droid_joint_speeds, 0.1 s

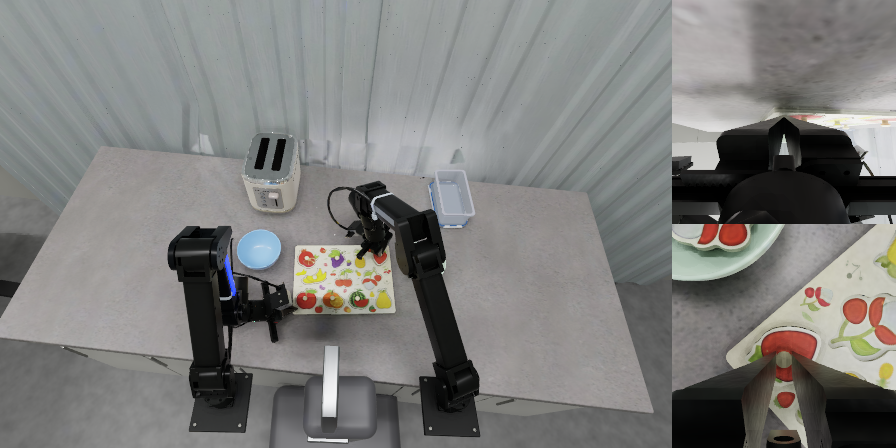R joints 22 151 118 -71 11 -29, 405 -129 30, -19 -25 -95, -79 62 -1, 12. L joints 2 127 20 40 54 66, 227 123 16, 23 -80 -56, 96 27 1, 0. Camera -104 19 1037, 52 -1 -86, 2 -100 2

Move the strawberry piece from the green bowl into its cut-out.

[0.00, 0.01, -0.03, 0.05, 0.00, 0.00, 1.00, -0.03, -0.02, 0.03, -0.08, -0.01, -0.01, 1.00]
